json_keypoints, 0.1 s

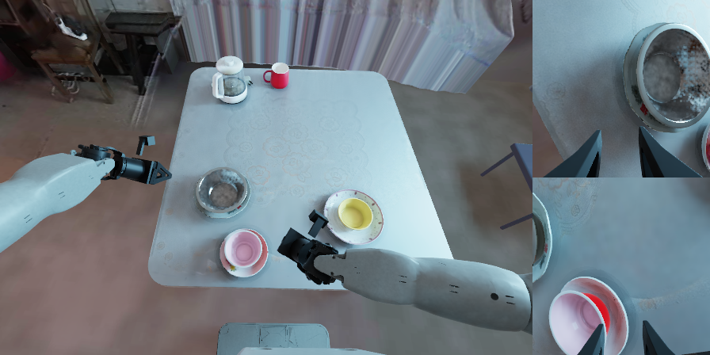R 373 -15 141, 46 22 -86, -38 -82 -42, 29. L 579 371 145, 28 -54 -80, -39 -82 42, 29. Base. Head 0 60. Camera 163 62 866, 50 -1 -87, 1 -100 2
{"right": {"points": [318.2, -41.3, 244.2, 382.7, 5.3, 151.1, 364.0, -34.9, 130.8]}, "left": {"points": [545.0, 434.9, 240.1, 569.7, 350.7, 154.7, 588.5, 390.8, 134.5]}, "base": [0.0, 0.0, 0.000], "head": [0.000, 1.052]}

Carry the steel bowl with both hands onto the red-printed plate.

{"done": true}
